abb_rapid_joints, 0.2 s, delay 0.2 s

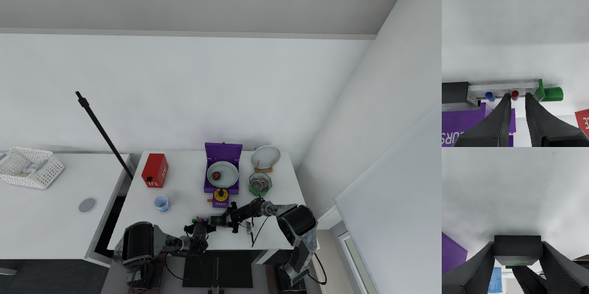R joints 28 104 -39 78 36 48, 220 -38 21, 0 64 -77, -100 -1 -1, 46. L joints -76 100 -36 68 43 44, 211 79 24, 67 3 -74, -3 100 1, 14. Camera -96 -5 934, 66 -1 -75, 1 -100 2
T_ROB_R: MoveAbsJ [28.5,103.9,-39.0,78.0,36.1,47.9], vmax, fine, tool0;
T_ROB_R: g_MoveTo 45.8;
T_ROB_L: MoveAbsJ [-75.6,100.2,-35.5,68.3,43.0,44.3], vmax, fine, tool0;
T_ROB_L: g_MoveTo 14.3;

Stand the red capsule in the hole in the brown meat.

T_ROB_R: g_MoveTo 42.1;
T_ROB_L: MoveAbsJ [-75.1,101.0,-35.9,69.1,42.1,43.2], vmax, fine, tool0;
T_ROB_L: g_MoveTo 13.8;
